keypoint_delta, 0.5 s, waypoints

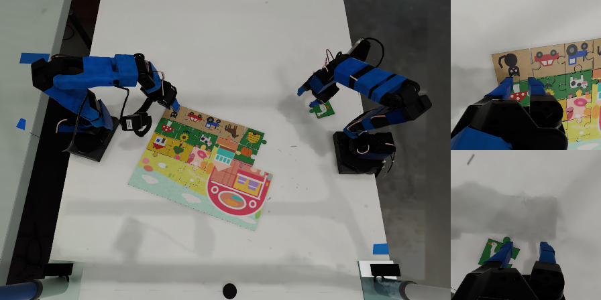R 212 587 374, -6 99 9, -67 -11 73, 32. L -121 582 342, 20 98 6, 88 -15 -46, 17. Camera 636, 1 93 37, 100 -1 0

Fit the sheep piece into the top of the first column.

R572505598480498466548506503 L462497488500499522502502476
